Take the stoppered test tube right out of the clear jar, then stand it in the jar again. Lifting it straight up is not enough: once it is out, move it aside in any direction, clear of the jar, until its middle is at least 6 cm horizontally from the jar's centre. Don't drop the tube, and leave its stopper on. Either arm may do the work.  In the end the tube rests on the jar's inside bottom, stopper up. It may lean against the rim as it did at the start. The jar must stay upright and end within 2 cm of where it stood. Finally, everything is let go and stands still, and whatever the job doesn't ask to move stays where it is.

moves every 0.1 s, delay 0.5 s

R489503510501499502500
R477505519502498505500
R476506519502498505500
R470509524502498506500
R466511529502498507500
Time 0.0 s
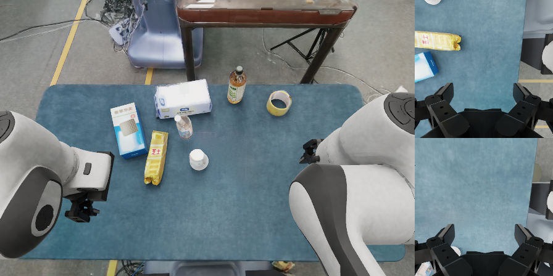C566 R559643282500600501502501400085e559559163 L431646275498600497500497400085e435559159

R461512534502498508500
R459513536502498509500
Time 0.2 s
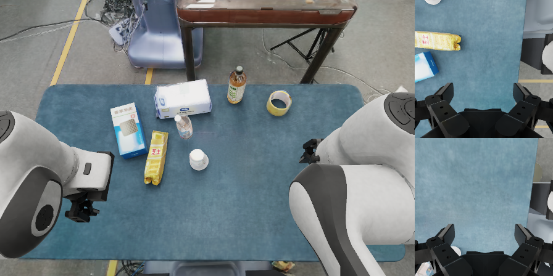C566 R558643283500600502503502400085e560559163 L431646275498600497500497400085e435559159

R458514537501498509500
R459514537501497509500
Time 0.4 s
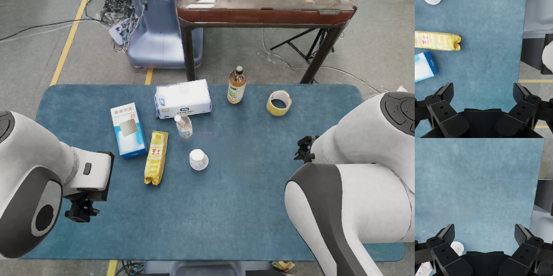C566 R555643285498600504504504400085e560559164 L431646275498600497500497400085e435559159

R459513538501497509500
R458513538502497509500
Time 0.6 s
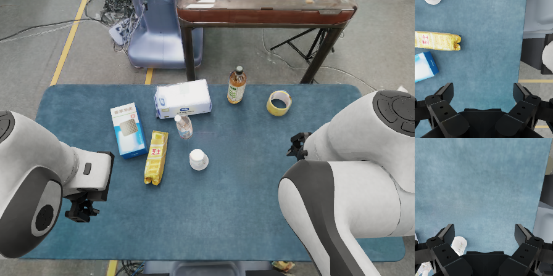C566 R550644288494600506505506400085e561558167 L431646275498600497500497400085e435559159

R459513538502497509500
R459513537503496509500
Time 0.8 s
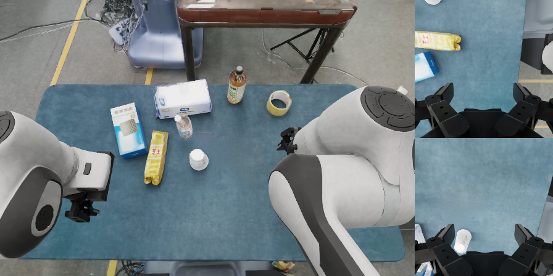C566 R544646292490599508505509401085e562556171 L431646275498600497500497400085e435559159

R459513537503496508500
R459513537503496508500
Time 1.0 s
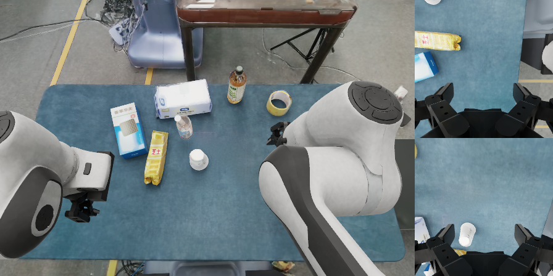C566 R538647297485599509506510401085e562555176 L431646275498600497500497400085e435559159

R459513537503496508500
R458514537503496509500
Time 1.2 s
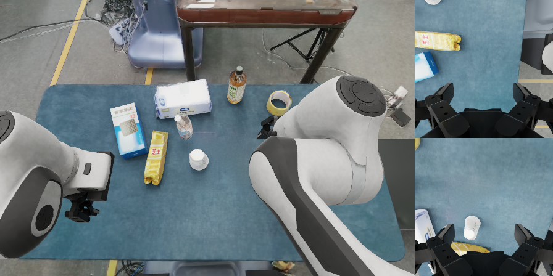C566 R533648302481598510506512401085e562553181 L431646275498600497500497400085e435559159

R459514538503497509500
R459515538503497508500
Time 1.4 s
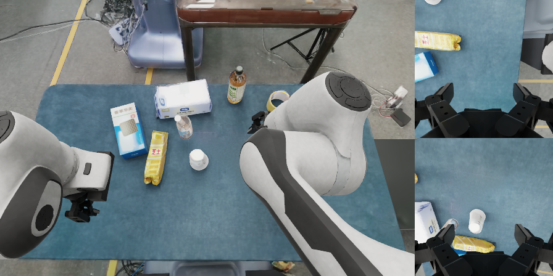C566 R527649306477596512507514401085e561552187 L431646275498600497500497400085e435559159

R459515538503497508500
R459515538503497508500
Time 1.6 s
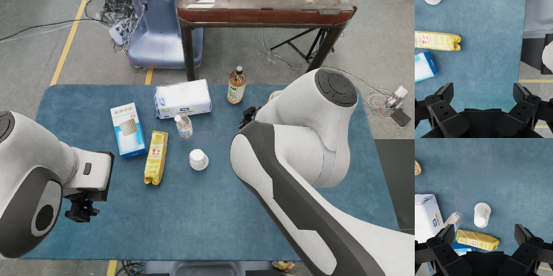C566 R521650310473595514508516402085e560552192 L431646275498600497500497400085e435559159

R459516538503497508500
R459517538503497508500
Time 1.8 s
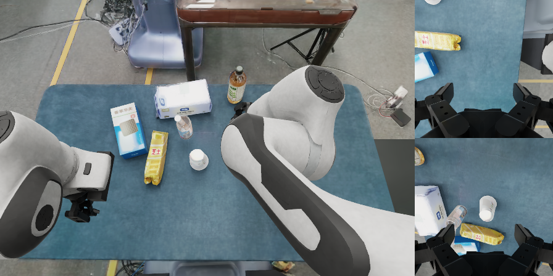C566 R515652315468594515509519402085e559552197 L431646275498600497500497400085e435559159

R462518536503497508500
R470515529503497506500
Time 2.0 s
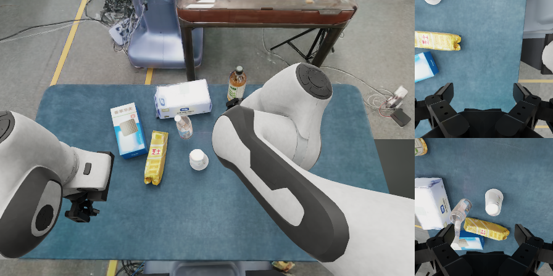C566 R509653319464592516510521403085e557552203 L431646275498600497500497400085e435559159

R475517524503498505500
R479517520503498505500
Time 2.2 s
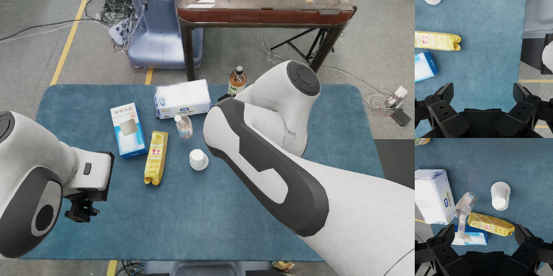C566 R503654324460590517510523403085e555552208 L431646275498600497500497400085e435559159

R481516517502499505500
R483515514502499504500
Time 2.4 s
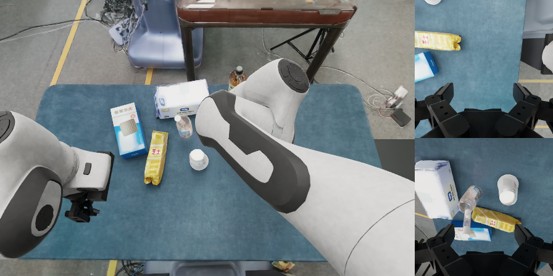C566 R498656328456588517510524404085e553553213 L431646275498600497500497400085e435559159

R485514513502499503500
R486512512502499503500
